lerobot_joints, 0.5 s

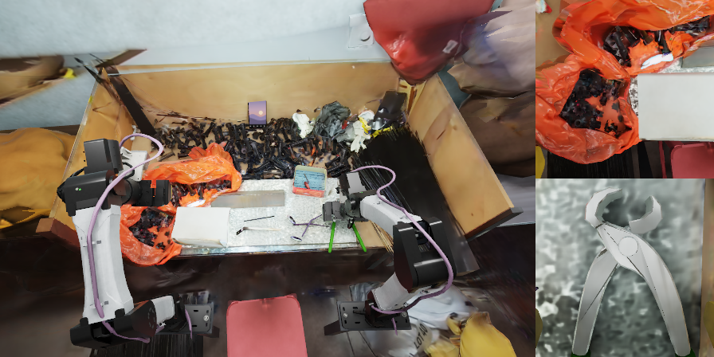R joints 11 96 51 -30 2 10, 322 -242 23, 27 0 -96, 0 -100 0, 91. L joints 12 76 98 -84 5 12, 269 338 310, 46 1 -89, -1 -100 -2, 94. Camera -88 29 972, 51 -1 -86, -2 -100 0
{"right_j1.pos": 10.8, "right_j2.pos": 96.1, "right_j3.pos": 51.5, "right_j4.pos": -30.1, "right_j5.pos": 2.5, "right_j6.pos": 10.2, "right_grip.pos": 97, "left_j1.pos": 12.1, "left_j2.pos": 76.4, "left_j3.pos": 97.8, "left_j4.pos": -84.3, "left_j5.pos": 4.9, "left_j6.pos": 11.7, "left_grip.pos": 100}

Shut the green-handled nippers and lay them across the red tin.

{"right_j1.pos": 10.8, "right_j2.pos": 97.8, "right_j3.pos": 51.8, "right_j4.pos": -30.2, "right_j5.pos": 2.5, "right_j6.pos": 9.2, "right_grip.pos": 98, "left_j1.pos": 12.1, "left_j2.pos": 76.4, "left_j3.pos": 97.8, "left_j4.pos": -84.3, "left_j5.pos": 4.9, "left_j6.pos": 11.7, "left_grip.pos": 100}
